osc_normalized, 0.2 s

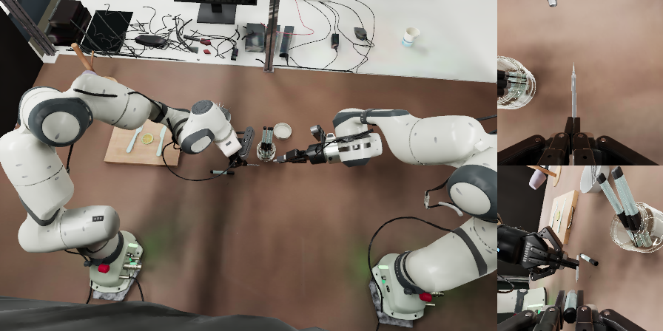R 363 -69 167, -1 89 -45, 23 -43 -87, 15. L 366 77 103, -8 -39 -92, -98 19 1, 3. Camera -146 23 1168, 43 3 -90, 8 -100 1

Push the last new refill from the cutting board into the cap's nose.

[0.000, 0.000, 0.000, 0.000, 0.000, 0.000, 0.99, -0.034, -0.096, 0.026, -0.026, 0.007, 0.100, 1.00]
